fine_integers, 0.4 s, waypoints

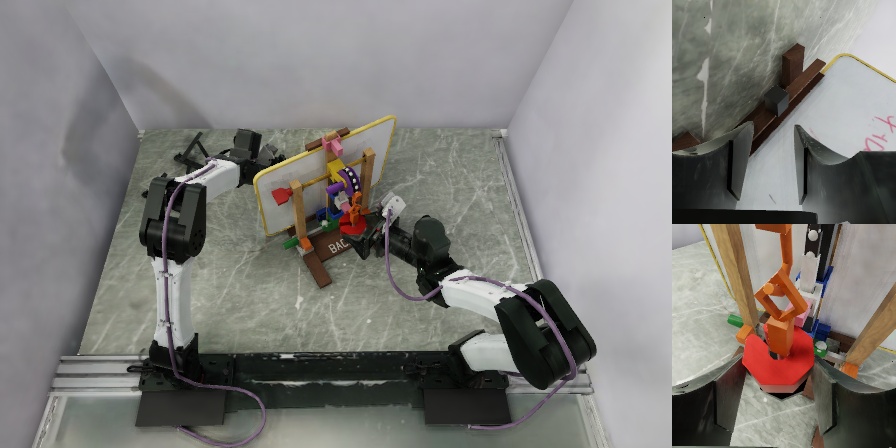R 293 -71 160, 60 79 -10, 80 -60 1, 60. L 449 58 75, 24 -76 -61, 32 -53 79, 39. Camera -180 -11 963, 51 -2 -86, -1 -100 1
29285,-7061,15963,-17594,-8793,-16030,6010,44899,5820,7481,21684,5036,878,3939

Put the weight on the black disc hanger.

29678,-7077,14385,-17857,-8747,-15837,1902,44919,5829,7522,21667,5027,881,4008
